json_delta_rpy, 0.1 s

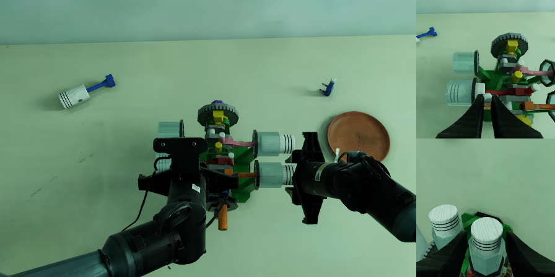R 287 -151 133, 40 24 -89, -92 3 -40, 48. L 288 48 198, 71 0 -70, -1 -100 -1, 10. Camera 18 12 855, 44 0 -90, -2 -100 -1

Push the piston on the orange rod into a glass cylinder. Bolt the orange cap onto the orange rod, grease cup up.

{"right": {"position": {"x": -1.6, "y": -6.6, "z": 3.4}, "rotation": {"roll": 0.8, "pitch": 1.8, "yaw": -1.4}, "grip": 0.28}, "left": {"grip": 0.00}}
